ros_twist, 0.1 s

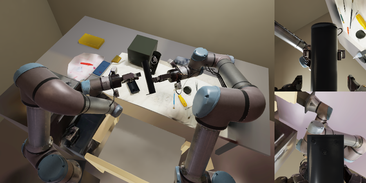R 487 -35 301, -37 93 0, -46 -19 87, 71. L 501 30 321, 36 -93 2, 47 16 -87, 88. Camera -85 6 1045, 55 3 -83, 9 -100 2

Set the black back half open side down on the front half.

right_twist: {linear: {x: 0.000, y: 0.000, z: 0.000}, angular: {x: 0.00, y: 0.00, z: 0.00}}
right_gripper: {position: 0.031}
left_twist: {linear: {x: 0.027, y: -0.070, z: 0.002}, angular: {x: 0.00, y: 0.02, z: 0.01}}
left_gripper: {position: 0.088}
